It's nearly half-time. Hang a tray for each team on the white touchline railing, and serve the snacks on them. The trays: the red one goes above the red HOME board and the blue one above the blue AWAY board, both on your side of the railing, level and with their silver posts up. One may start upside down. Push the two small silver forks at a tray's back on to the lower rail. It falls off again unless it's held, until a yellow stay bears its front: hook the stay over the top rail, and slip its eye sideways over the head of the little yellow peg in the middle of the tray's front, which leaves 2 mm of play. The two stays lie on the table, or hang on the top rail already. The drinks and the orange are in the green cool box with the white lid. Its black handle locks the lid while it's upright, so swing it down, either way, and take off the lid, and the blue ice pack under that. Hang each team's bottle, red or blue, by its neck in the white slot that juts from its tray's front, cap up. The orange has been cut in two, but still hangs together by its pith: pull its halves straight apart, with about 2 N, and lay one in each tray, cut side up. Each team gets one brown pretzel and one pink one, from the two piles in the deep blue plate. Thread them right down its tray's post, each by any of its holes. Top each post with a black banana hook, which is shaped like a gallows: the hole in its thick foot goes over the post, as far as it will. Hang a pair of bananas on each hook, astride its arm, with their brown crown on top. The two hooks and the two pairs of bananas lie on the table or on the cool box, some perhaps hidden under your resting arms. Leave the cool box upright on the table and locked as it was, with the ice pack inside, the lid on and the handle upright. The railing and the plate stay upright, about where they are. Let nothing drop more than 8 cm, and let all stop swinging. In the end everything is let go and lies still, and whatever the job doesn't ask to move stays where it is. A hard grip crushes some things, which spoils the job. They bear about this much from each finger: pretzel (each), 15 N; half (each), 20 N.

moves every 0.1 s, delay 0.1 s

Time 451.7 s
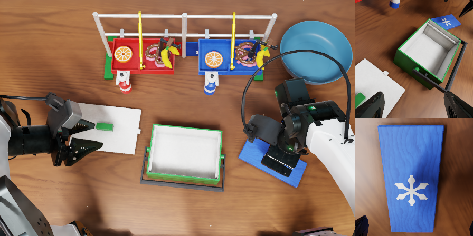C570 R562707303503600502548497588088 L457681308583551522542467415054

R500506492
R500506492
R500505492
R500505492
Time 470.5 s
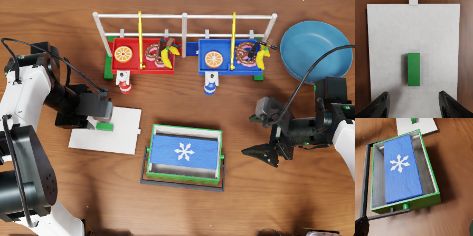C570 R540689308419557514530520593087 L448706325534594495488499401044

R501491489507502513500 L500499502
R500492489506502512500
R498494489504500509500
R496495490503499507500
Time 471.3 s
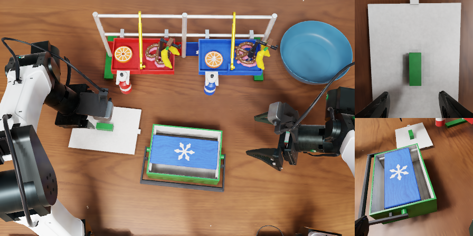C570 R541687307414548520531516594087 L448706326534594496488500401044

R497498493500500503500
R498498495
R499499498
hold
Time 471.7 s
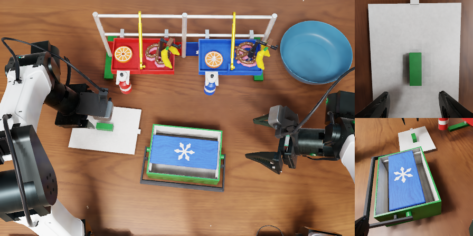C570 R540686305413545520530516594087 L448706326534594496488500401044

hold
hold
hold
L504511500
L507520500
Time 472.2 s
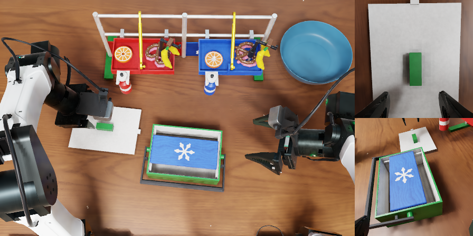C570 R540686305413545520530516594087 L448706326534594497488501401044

L509524494
L509525486494498499500
L508523486495498499500
L507519487495498499500
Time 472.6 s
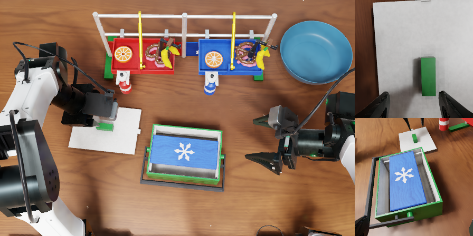C570 R540686305413545520530516594087 L450712329533594500486505401044

L506517486495498499500
L505515487495497499500
L505514487495498499500
L505514487495498499500
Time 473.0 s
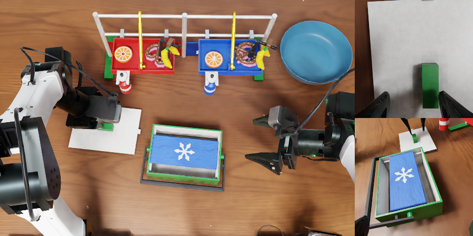C570 R540686305413545520530516594087 L451715329533594500486505401044

L505515486495498499500
L505515486495498499500
L505515486495498499500
L504510486495498499500
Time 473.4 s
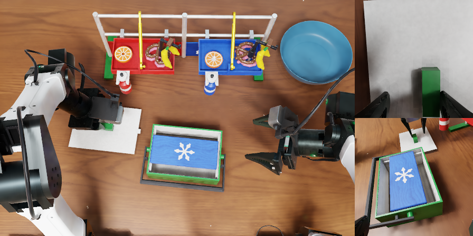C570 R540686305413545520530516594087 L452718329533594500487504401044

L503507488495498499500
L502506488495498499500
L502506488496499499500
L502506488496499499500
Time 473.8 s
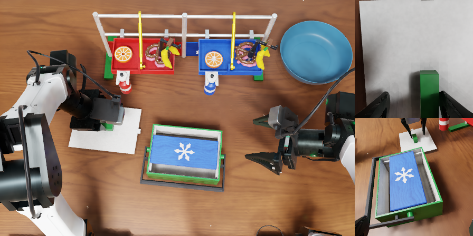C570 R540686305413545520530516594087 L453718328533594499487503401044

L502504490496499499500
L501502494
L501501497
L501501497
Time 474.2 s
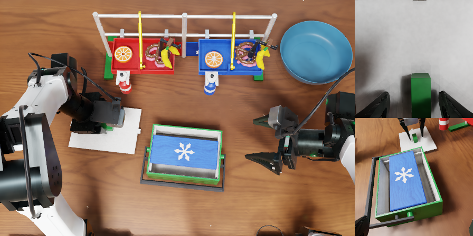C570 R540686305413545520530516594087 L453719326533594497488501401044

hold
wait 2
L501500500500500500494
L501500500500500500494
L500500500500500500488
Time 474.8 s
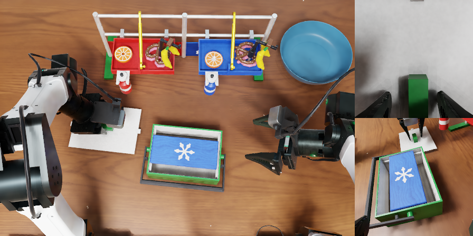C570 R540687305413545520530516594087 L453720326533594496488501401040

L500500500500500500488
L500500500500500500488
L500500500500500500488
L500500500500500500488
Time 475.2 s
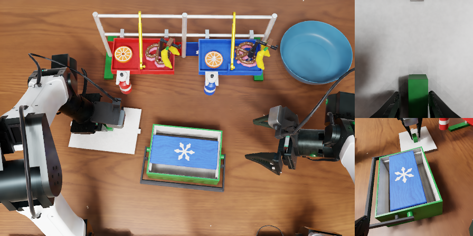C570 R540687305413545520530516594087 L453720326533594496488501401023

L500500500500500500489
L500499500500500500491
L500499500500500500494
L500499500500500500494
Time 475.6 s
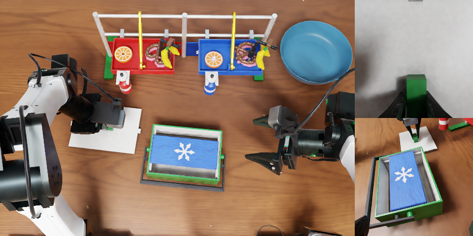C570 R540687305413545520530516594087 L453720326533594496488500401016

L500500500500500500504
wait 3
L499481506504499500500
L497462511507499501500
L499443499509498503500
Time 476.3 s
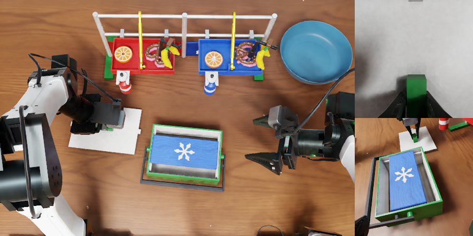C570 R540687305413545520530516594087 L453719324534594494488498401016

L501429493514497505500
L511430483516497507500
L519441475514497508500
L528465477507498506500
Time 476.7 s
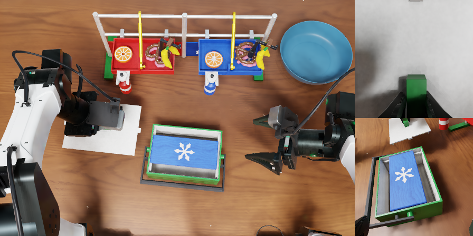C570 R540687305413545520530516594087 L456699319531595504489508401016

L531482486503497504500
L533492492500497503500
L534495494499496502500
L536493498501496500500
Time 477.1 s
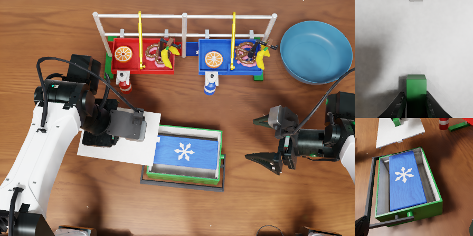C570 R540687305413545520530516594087 L469693312529596504486509401016

L537493502502496499500
L523493505503496500500
L525493505502495499500
L531493506502496498500
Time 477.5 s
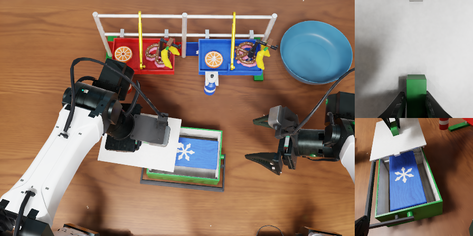C570 R540687305413545520530516594087 L481693309529596502486507401016

L540492505502496496500
L530490508503496497500
L531488507503495496500
L534488505503496495500
